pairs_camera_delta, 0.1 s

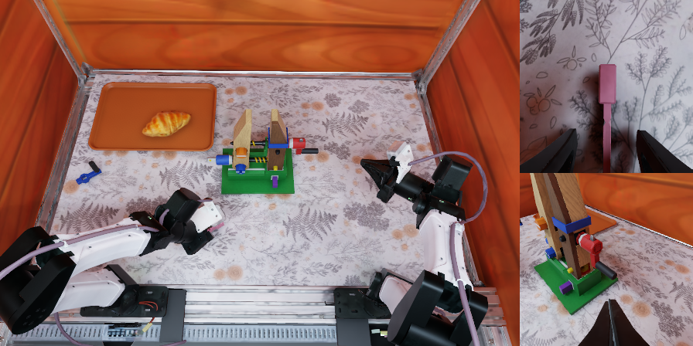R 251 -22 867, -73 -47 50, 67 -64 38, 0. L -143 157 977, 39 17 90, 55 74 -38, 40. Camera 957, 3 -48 -88

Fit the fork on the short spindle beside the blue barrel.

R: position x=+0 y=+0 z=+0 rotation rx=+0.1 ry=+0.0 rz=+0.0 | L: grip=-40
